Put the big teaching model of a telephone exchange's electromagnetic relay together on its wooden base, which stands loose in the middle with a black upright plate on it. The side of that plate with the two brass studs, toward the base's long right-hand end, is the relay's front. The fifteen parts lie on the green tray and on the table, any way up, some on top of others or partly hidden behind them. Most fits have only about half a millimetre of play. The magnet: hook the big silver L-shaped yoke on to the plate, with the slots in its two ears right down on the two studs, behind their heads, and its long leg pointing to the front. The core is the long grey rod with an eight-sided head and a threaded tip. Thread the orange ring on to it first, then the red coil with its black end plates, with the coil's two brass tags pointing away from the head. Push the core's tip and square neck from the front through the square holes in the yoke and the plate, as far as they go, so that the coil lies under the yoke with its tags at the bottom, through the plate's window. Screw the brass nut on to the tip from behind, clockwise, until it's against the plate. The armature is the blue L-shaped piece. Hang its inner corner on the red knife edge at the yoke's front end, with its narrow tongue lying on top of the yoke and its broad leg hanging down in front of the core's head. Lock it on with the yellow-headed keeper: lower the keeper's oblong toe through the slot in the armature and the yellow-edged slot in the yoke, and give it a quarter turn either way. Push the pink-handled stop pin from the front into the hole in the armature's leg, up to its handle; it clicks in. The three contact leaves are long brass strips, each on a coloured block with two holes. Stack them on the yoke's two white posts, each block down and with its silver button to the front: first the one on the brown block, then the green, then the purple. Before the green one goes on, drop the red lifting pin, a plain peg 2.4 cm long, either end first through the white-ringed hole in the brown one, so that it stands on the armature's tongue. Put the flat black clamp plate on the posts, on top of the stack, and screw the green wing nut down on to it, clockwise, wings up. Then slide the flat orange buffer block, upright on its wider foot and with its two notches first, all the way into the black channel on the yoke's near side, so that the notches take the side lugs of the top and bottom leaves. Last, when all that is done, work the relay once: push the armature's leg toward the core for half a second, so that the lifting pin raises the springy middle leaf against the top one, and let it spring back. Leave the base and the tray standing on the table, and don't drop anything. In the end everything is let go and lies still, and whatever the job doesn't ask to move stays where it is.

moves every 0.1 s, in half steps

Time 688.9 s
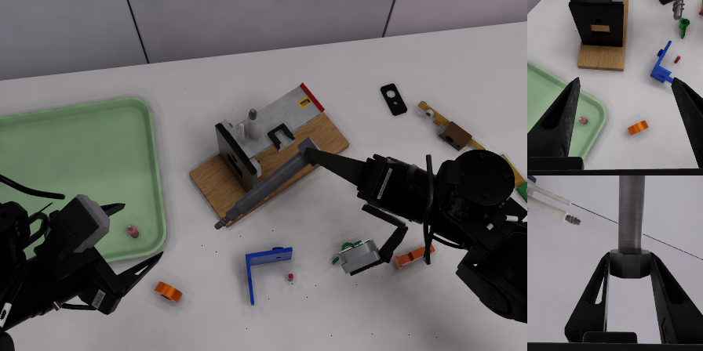C569 R519659321410506543478408466030 L469673299564553556565503424071

R534512503 L500544488473492506500
R510502499 L498552486467490507500
L498558484462490509500
L498560486462488511500
L498562484464488511500
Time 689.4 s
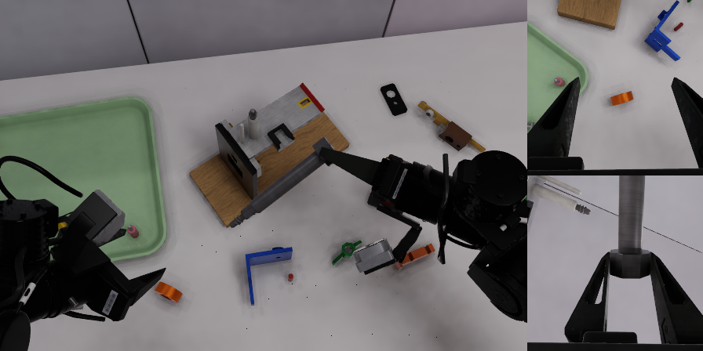C569 R522660321410505544478408466030 L468685295554572545573487433071

L498562484464490509500
L497562481462490509500
L496562483460490510500
L499538492477494507500
L501534494479494505500
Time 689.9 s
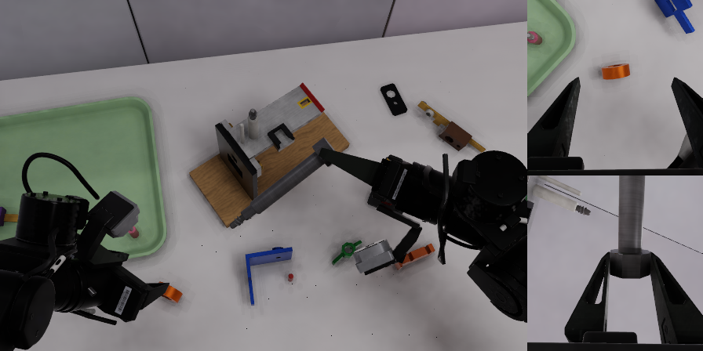C569 R522660321410506544478408466030 L467697291545585528579476444071

L499536490477494507500
L500540488477494507500
L501526494485496504500
L499522494488498502500
L499522494487496504500
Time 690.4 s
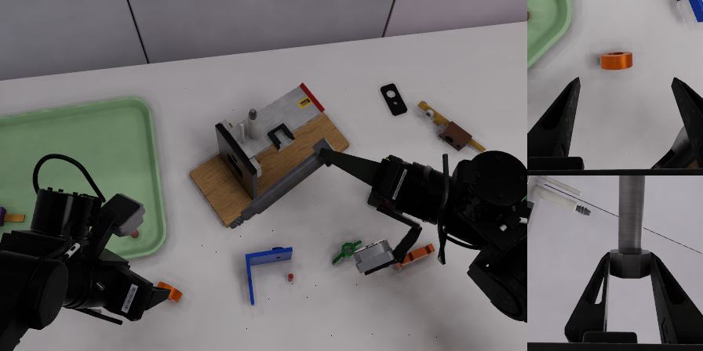C569 R522660321410506543478408466030 L466703289542589518583471451071

L499522494487496504500
L499520494487498504500
L501518494488496502500
L501518494490496502500
L501516494492498503500
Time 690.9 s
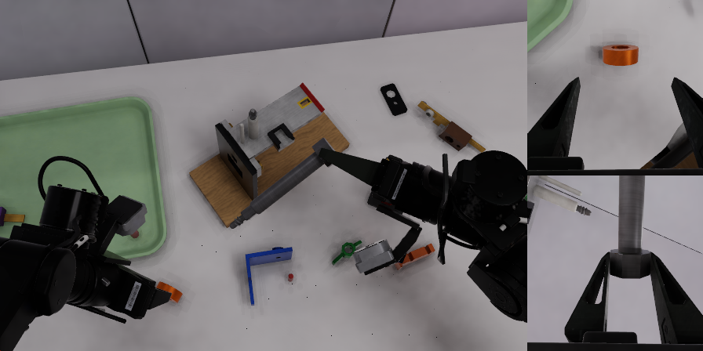C569 R522660321410506543478408466030 L466707288539591512585469457071

L501512496493500503500
L501508496
L500504498
hold
hold
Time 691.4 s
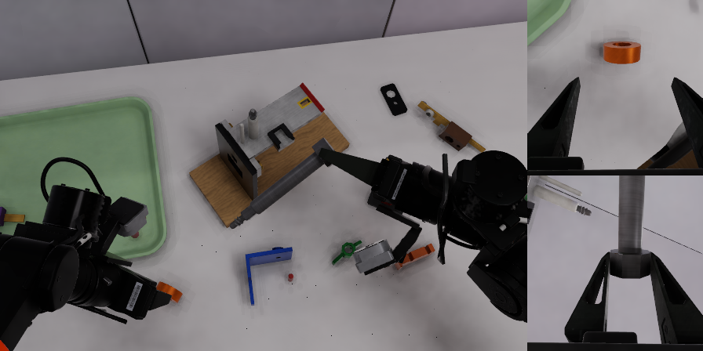C569 R522660321410506543478408466030 L466708288539592509585469458071

L510522501500500500489
L516538504500500500489
L514544502498500500493
L512538500
L512530500
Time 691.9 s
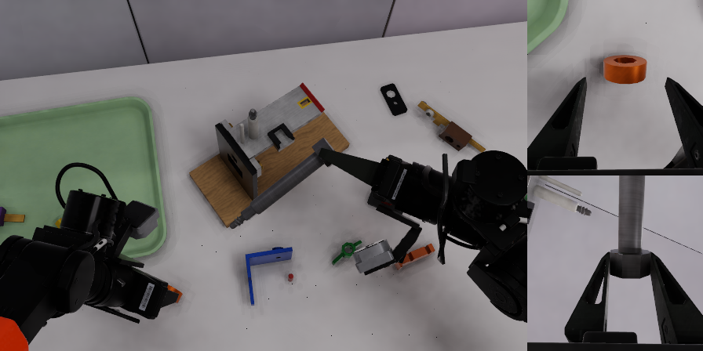C569 R522660321410506543478408466030 L469715289539592510585469458061

L510524499
L506520501
L506518499
L506516499
L506516499
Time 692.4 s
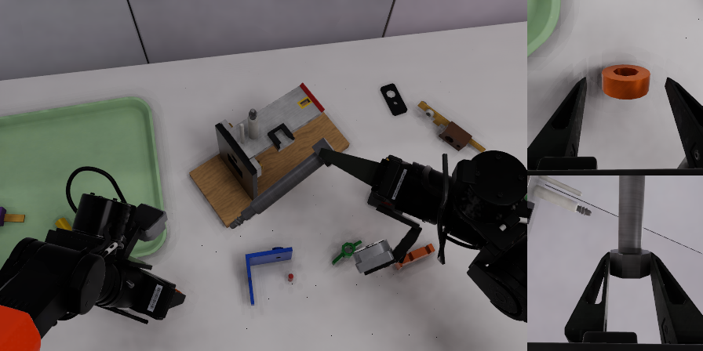C569 R522660321410506543478408466030 L470719289539592510585468458061

L506516501
L504514499
L502508498
L500504498
L500502500498500500460
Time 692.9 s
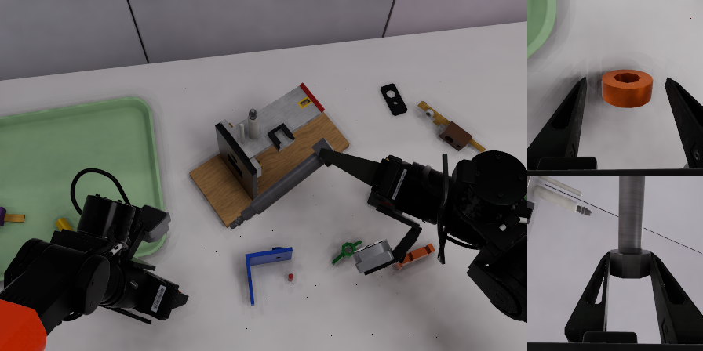C569 R522660321410506543478408466030 L471721289539592509585468458054

L500502500498500500460
L500502500500500500460
L500500500500500500464
L500500500500500500464
L500500500500500500463
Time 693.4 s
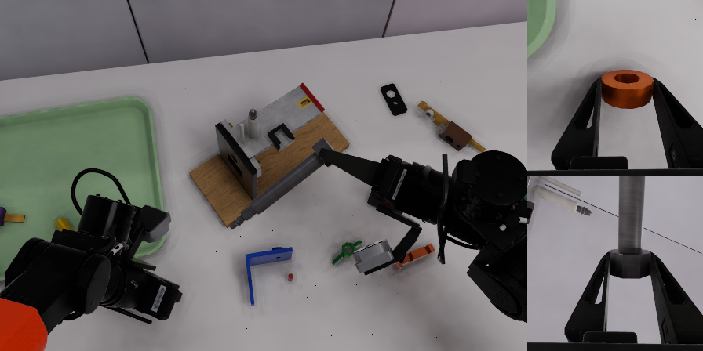C569 R522660321410506543478408466030 L471721289539592509585468458038

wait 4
R487514490488492500490 L500470500
R476530482476484498490 L502440500
R479526489480488499490 L503444505
R479526491480488499490 L504444486499496490490
R476532486474484498490 L501442464490492484490
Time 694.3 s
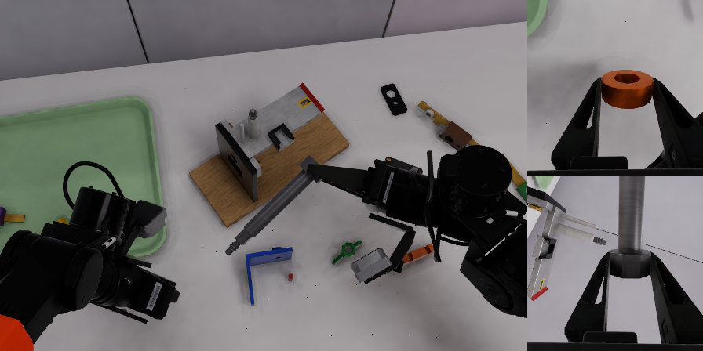C569 R518667318406513532480404480030 L471711286541591506585464460038

R479524491480486499490 L498448469492494487490
R479528491478486499490 L499454464488492484490
R476534486472484498490 L504456448481490477490
R481526491480488497490 L500470460486492484490
R479528491478486499490 L502466460488490484490
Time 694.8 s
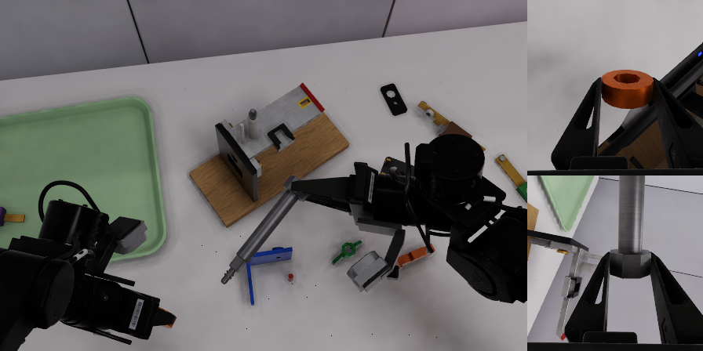C569 R514673314403519516481402496030 L472701277554584498580447471038

R474538484470482498490 L510458447479488477490
R481528491480488497490 L504470462488492484490
R479532491480488497490 L507470469488492484490
R474536484472482498490 L516460458479488477490
R470544481468478497490 L523452455476488474490
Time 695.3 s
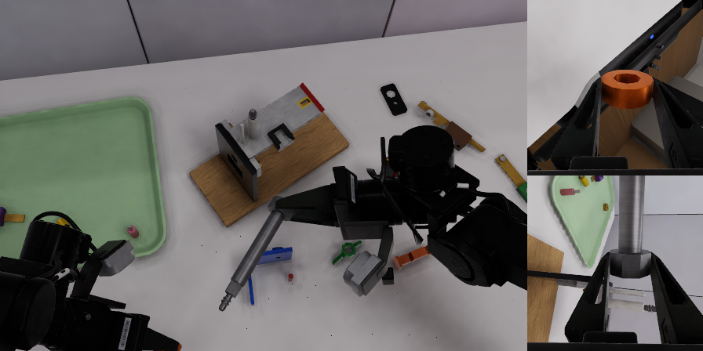C569 R509679309402521497479403514030 L476692267570571490570430489038

R470550483466478495490 L526452459477488474490
R468552483464480495490 L535452469477490474490
R468550481466480495490 L540454474479490475490
R479536489478488497490 L526472486490496484490
R483532491480490497490 L522476489492498487490
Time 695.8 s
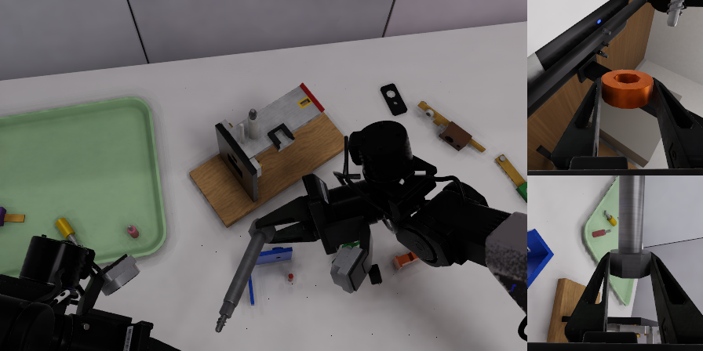C569 R503689305405520478473410534030 L484682261583554486556418509038

R483524489480486499490 L526472490488494484490
R481526489482486497490 L526472490490494484490
R485524494486492496490 L520480489494498487490
R490516497490496499490 L514490500497500492490
R496506497 L511498508
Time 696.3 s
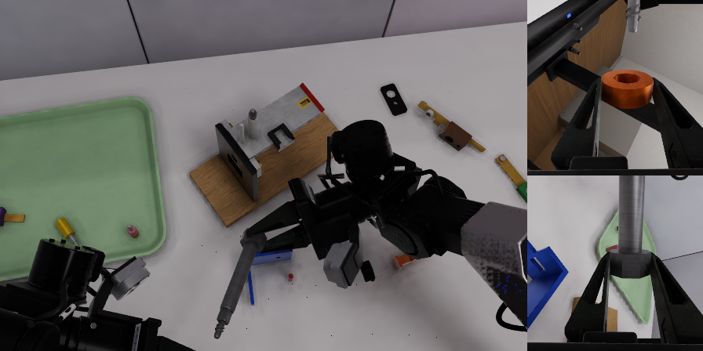C569 R500693303407518469470414541030 L488678261588545485547413517038

L510500512496500497490
L510500512
L510500514497500495490
L512500514
L511502510498500498490
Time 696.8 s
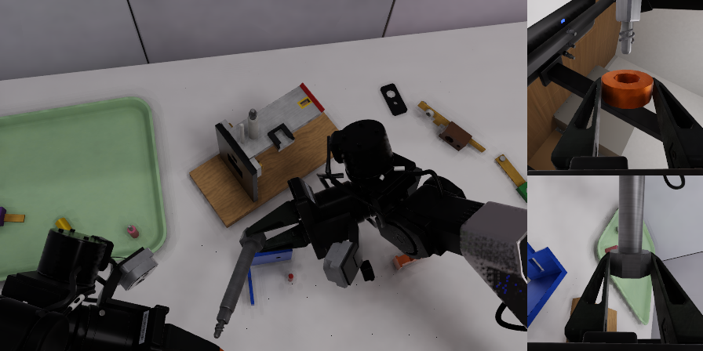C569 R500693303407517468470414541030 L491678264589543485545413519038

L505500505
hold
hold
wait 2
L504502503502498498507
L507506505504498499500
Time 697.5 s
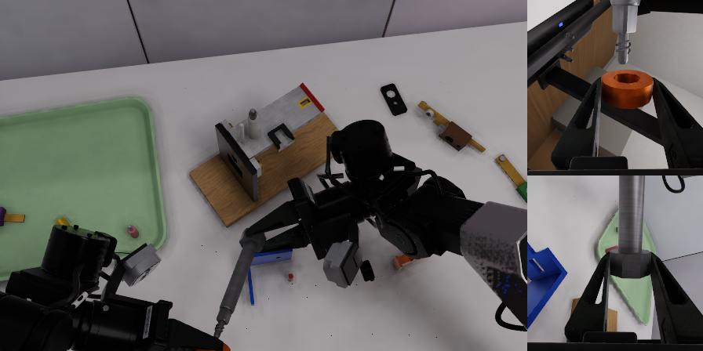C569 R500693303407517468470414541030 L492678265590542486544412520038

L508510503506500501500
L508510503
L507510509
L506510517502498500500
L505510521
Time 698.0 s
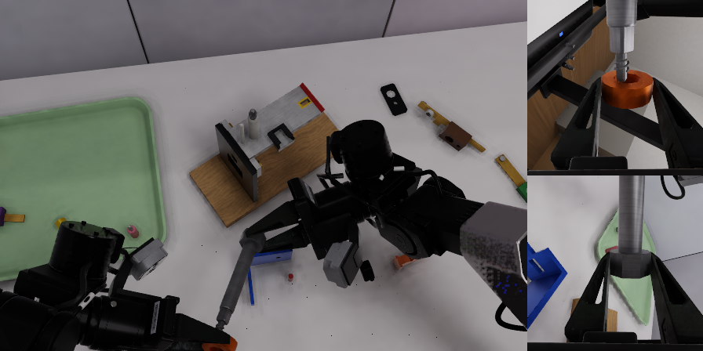C569 R500693303407517468470414541030 L493679267590542487543412517038

L505510521
L507512523
R498496498 L506512527
R497494493 L506510525
R496492489 L507510523502498502500
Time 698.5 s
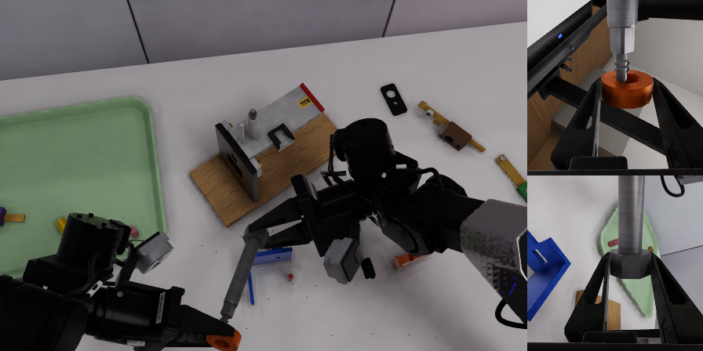C569 R501694305407518470469415543030 L494681270590541486543412518038

R494490487 L505508523
R497492495 L502506516
R503498508 L498504512
R505500509 L499506510
R503502507 L501506508
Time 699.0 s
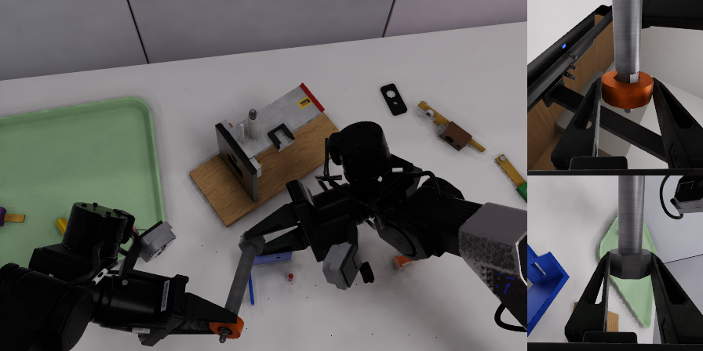C569 R500693303407517467469414541030 L495682273590542487544412517038

R501502504 L503508508
L503506508
L505504509
L503502508
L501500510
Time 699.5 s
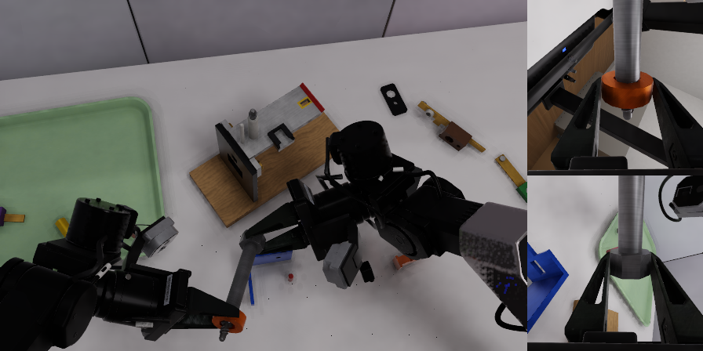C569 R500693303407517468470414541030 L496683275590542487544412518038

L501502510
L498504512
L501506508
L505508509
L505506507
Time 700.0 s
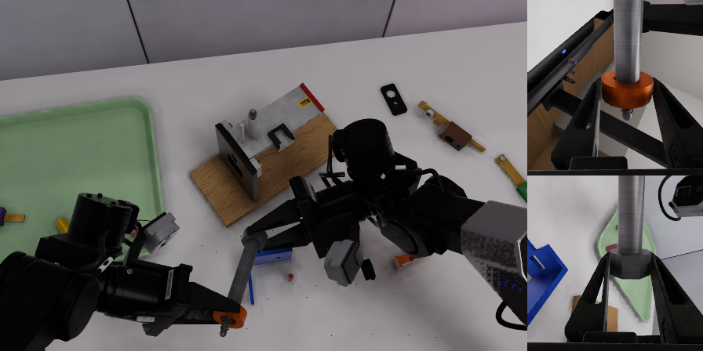C569 R500693304407518469470414542030 L496683276590542487544412518038

R497500493 L503506505
R497500493 L503504505
R497498493 L503504505
R497498495 L501504504
R497498495 L501504504
R497498495 L501504504
R499496496 L501504504
R499496496 L501504504
R499496496 L501502504
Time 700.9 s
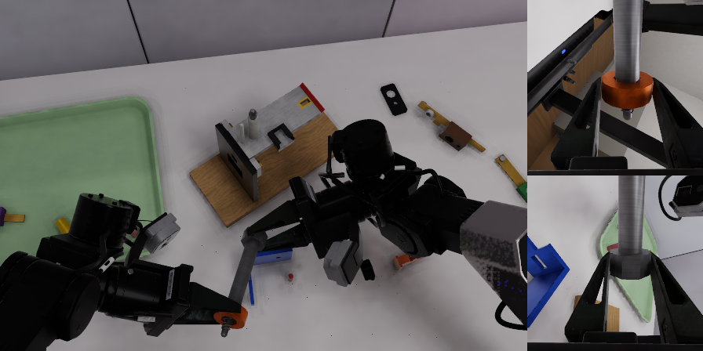C569 R500694304407518469470414542030 L496683276590542487544412519038

R499496496 L501502504
R499496496 L501502504
R499496496 L501502504
R499496496 L506510527
L511518550
R503498507 L515522563502502500500
R497496493 L516526567
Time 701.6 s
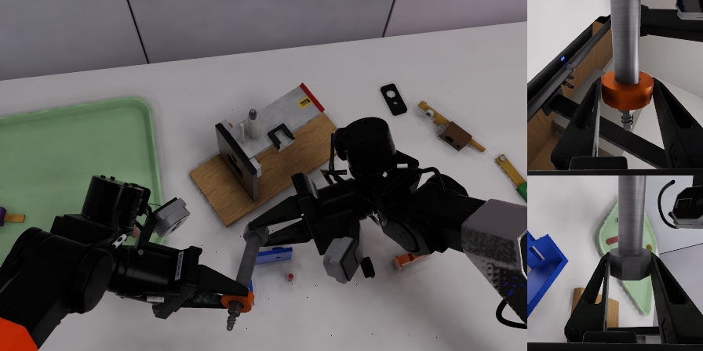C569 R501694306406519471470414542030 L499685282590541485543412518038

R494494483500494502490 L510522554
R498496488 L508520544
R499496492 L506514539
R501496496 L506514539
L505512533
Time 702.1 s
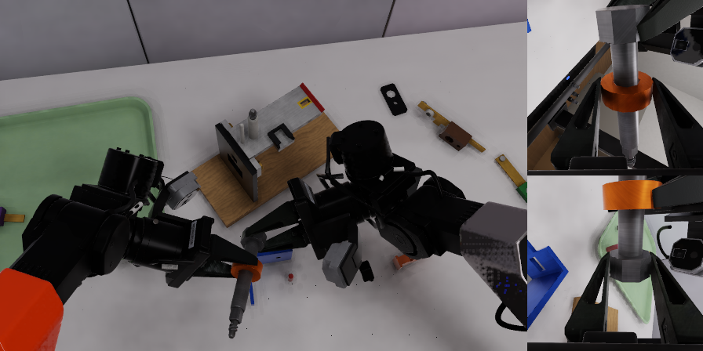C569 R500693304407518469470414541030 L501689292590542485544412518038

L504508527500500498500
L503506521
L503506519
L503504519
L504504517
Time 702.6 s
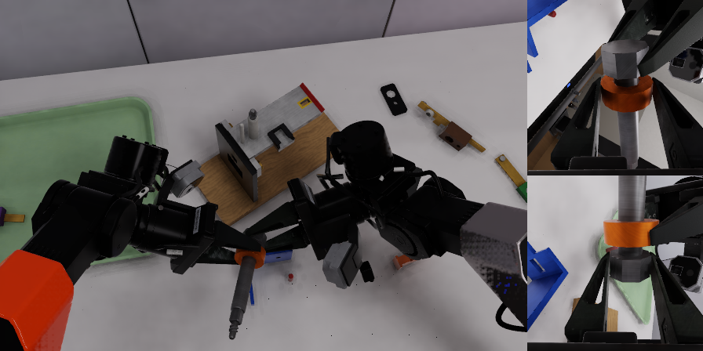C569 R500693303407518469470414541030 L502690296590541485544412518038

L502504514
L501502508
L499500504
hold
hold
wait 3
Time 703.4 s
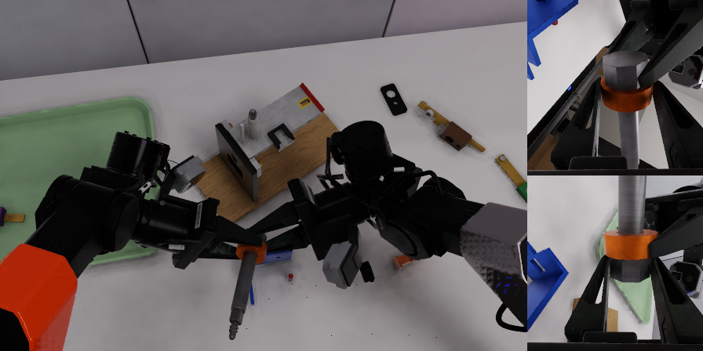C569 R500693303407518469470414541030 L502691298590541486544412518038

L500498500502500500515
L500498500502500500515
R502502502 L500498498500500500509
R503502507
R503502505
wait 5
L479490503
